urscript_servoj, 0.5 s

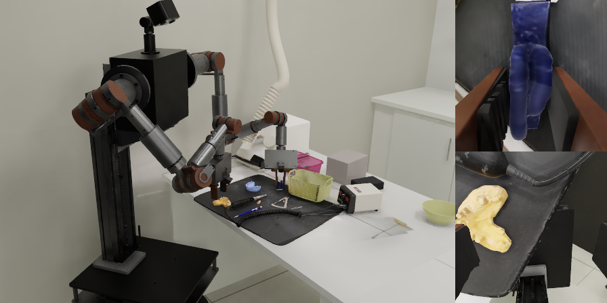R joints -53 97 36 -92 30 116 81, 249 -38 82, 1 0 -100, -8 -100 0, 71. L joints -96 -97 100 -112 -12 105 48, 420 276 21, 10 -33 -94, -96 -27 -1, 23. Camera 859 -1615 870, -32 88 -34, 94 34 0
servoj([-0.9183, 1.6902, 0.6315, -1.6081, 0.5181, 2.0248, 1.4159]) # right
rq_move(3) # right
servoj([-1.6755, -1.6881, 1.7400, -1.9556, -0.2092, 1.8363, 0.8327]) # left
rq_move(173) # left

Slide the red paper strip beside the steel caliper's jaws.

servoj([-0.9011, 1.4895, 0.7541, -1.8863, 0.6834, 2.1875, 1.4185]) # right
rq_move(0) # right
servoj([-1.5996, -1.7870, 1.8346, -2.0579, -0.0187, 1.8304, 0.5659]) # left
rq_move(185) # left
